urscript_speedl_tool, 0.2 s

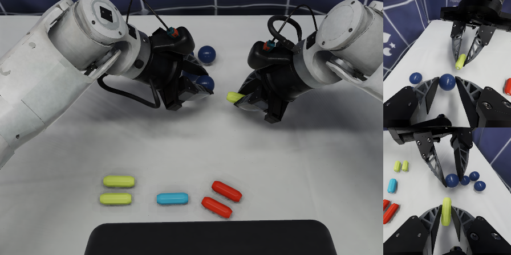R 77 794 469, -59 80 11, 19 0 98, 18. L 4 784 495, 68 72 12, 17 0 -98, 34. Camera 854, -2 89 46, 100 2 0

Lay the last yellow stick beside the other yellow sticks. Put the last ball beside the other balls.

speedl(in_tool([0.006, -0.057, -0.009, 0.02, -0.02, -0.04]), a=5) # right
rq_move(239) # right
speedl(in_tool([0.009, -0.017, 0.005, 0.02, -0.05, -0.01]), a=5) # left
rq_move(184) # left
